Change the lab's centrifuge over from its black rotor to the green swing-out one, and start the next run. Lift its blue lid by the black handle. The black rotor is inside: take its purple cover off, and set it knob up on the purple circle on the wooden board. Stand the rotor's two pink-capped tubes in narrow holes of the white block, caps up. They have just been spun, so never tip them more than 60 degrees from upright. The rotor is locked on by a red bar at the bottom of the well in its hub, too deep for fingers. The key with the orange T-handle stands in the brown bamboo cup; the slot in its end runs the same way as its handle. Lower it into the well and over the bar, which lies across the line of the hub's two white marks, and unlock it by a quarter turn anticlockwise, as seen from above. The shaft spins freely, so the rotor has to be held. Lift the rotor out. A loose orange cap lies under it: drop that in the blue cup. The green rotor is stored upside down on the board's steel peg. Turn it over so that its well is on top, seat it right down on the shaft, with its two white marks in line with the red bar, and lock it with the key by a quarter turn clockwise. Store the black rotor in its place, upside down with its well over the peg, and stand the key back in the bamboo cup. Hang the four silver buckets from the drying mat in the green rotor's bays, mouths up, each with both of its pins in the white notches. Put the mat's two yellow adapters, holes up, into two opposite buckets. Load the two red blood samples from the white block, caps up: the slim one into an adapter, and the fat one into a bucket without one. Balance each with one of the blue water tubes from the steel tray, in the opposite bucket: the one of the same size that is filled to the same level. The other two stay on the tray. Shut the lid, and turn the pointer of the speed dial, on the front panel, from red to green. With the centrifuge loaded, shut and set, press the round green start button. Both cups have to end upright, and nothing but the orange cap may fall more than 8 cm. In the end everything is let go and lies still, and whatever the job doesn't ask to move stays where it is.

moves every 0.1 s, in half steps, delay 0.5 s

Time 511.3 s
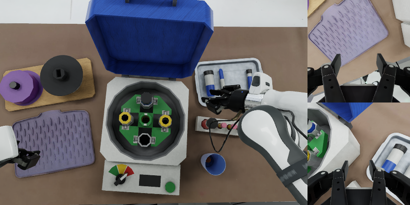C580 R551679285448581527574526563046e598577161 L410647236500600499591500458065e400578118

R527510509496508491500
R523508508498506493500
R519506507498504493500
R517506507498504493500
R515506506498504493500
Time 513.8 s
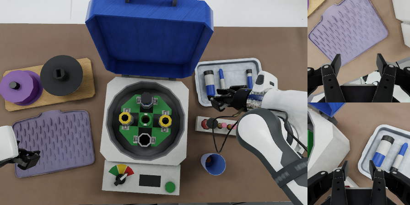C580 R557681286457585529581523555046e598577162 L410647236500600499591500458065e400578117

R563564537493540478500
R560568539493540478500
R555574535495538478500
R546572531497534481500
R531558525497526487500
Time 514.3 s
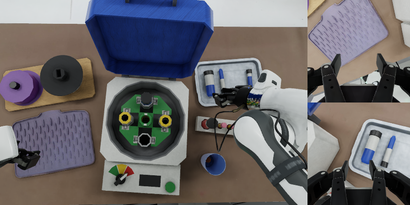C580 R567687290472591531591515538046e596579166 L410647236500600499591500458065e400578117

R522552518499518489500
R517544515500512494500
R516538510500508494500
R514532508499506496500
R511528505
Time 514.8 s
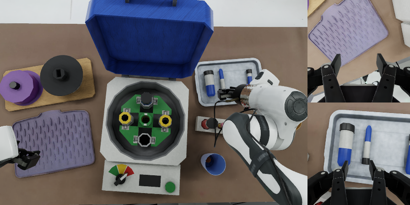C580 R576700295491594533599503516046e592582172 L410647236500600499591500458065e400578117

R509524504
R508524502
R506524502
R506526502
R504522501
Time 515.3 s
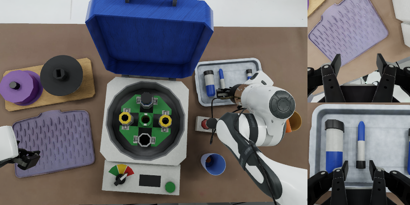C580 R577705296495594533599501512046e588585177 L410647236500600499591500458065e400578117

R502518501
R502512501
R500508500
R500506500
R500506500
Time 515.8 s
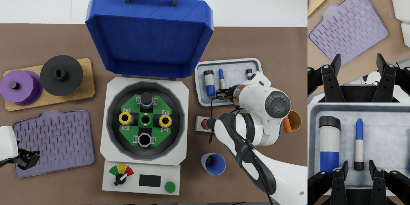C580 R578709297497594533599499512046e587586178 L410647236500600499591500458065e400578117

R500506500
R500506500
R502504501
hold
hold
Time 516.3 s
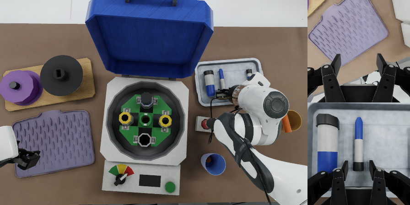C580 R578709297497594533599499511046e587586179 L410647236500600499591500458065e400578117

hold
R500498500501496498460
R498498499500498500460
R498498499500498500460
R498498499500500500471
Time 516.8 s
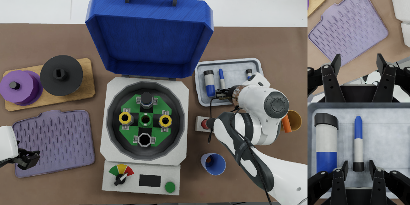C580 R578710297496594533599500511046e587586180 L410647236500600499591500458065e400578117

R500498500500500500478
R500498500500500500478
R500498500500500500478
hold
hold
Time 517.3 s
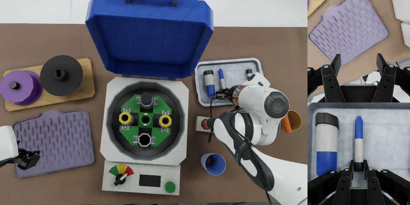C580 R578710297496594533599500512022e587586180 L410647236500600499591500458065e400578117

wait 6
R501492498
R501486498
R501466498499502502490
R499446496497502503490
R493422488491508512490
R487404480487512519490
R475396471482520528490
R466396464478526536490
R457406458473530538490
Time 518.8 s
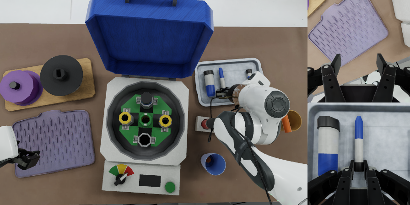C580 R578708298496594533599500512022e588586178 L410647236500600499591500458065e400578117

R452414456469532539490
R445420457467532539490
R441424458466532536490
R439428457464532536490
R437430457462532533490
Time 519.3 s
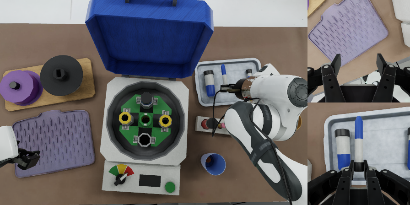C580 R573692296483595524599517502022e592582173 L410647236500600499591500458065e400578117

R437430455460532533490
R437430455458532532490
R436430454457530530490
R437432455456530528490
R435434456454528527490
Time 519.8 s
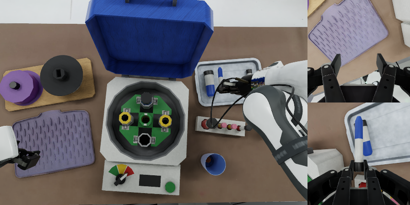C580 R561678289462592508589539478022e595581170 L410647236500600499591500458065e400578117

R435438456452528525490
R435442458450526524490
R434446462449524522490
R433452464447522519490
R432456468446522517490
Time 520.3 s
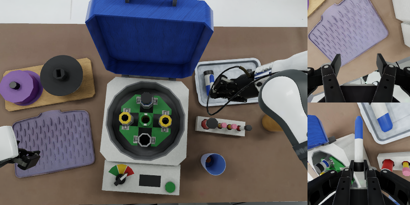C580 R550667282446584494577546456022e595581171 L410647236500600499591500458065e400578117

R430460467444520516490
R430460467443518514490
R428464467443516514490
R428464467441514511490
R429472465441512511490
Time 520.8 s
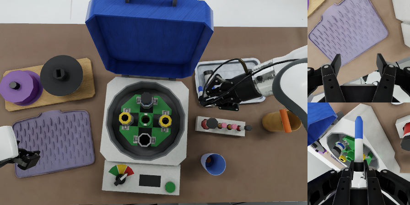C580 R537655274432570480562542434022e595581172 L410647236500600499591500458065e400578117

R433480466444510510490
R450492477457508505490
R460504479462506502490
R465510483464506503490
R468510481467504502490
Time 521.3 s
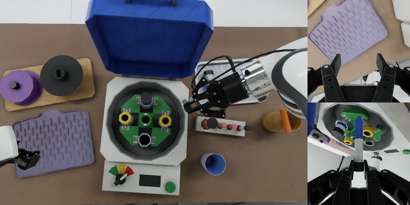C580 R523646266422552466552524418022e593583175 L410647236500600499591500458065e400578117

R475518485473504501490
R482522489477504500490
R488522491482504499490
R492518490484502500490
R497518489486502498490
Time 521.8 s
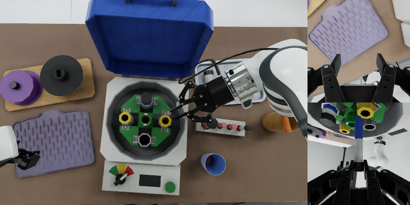C580 R513646262418540458549508413022e590585179 L410647236500600499591500458065e400578117

R499518489486502498490
R501520490488502499490
R501516490488502499490
R501512490490502499490
R501508490490502499490
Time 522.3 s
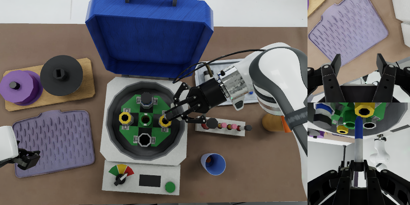C580 R511649262418537457548505413022e589587181 L410647236500600499591500458065e400578117

R501504490492502500490
R501504490492502500490
R501504490492502500490
R500504492492502500490
R502502494492502498490
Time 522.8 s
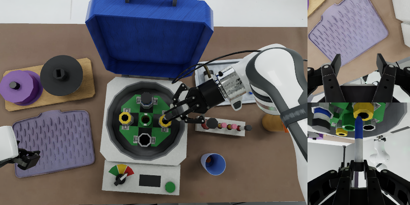C580 R511652262418537456548503412022e588587181 L410647236500600499591500458065e400578117

hold
hold
hold
hold
hold
hold
